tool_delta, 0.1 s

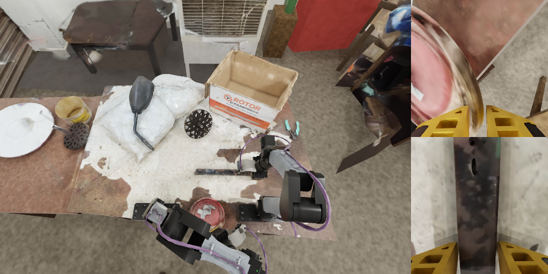R 225 892 268, -20 98 0, 1 0 100, 29. L 42 863 3, -30 84 45, 41 53 -74, 9. Camera 950, 0 89 46, 100 0 0

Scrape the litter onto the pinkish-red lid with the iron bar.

R499497502501500503471 L518472510496503499491
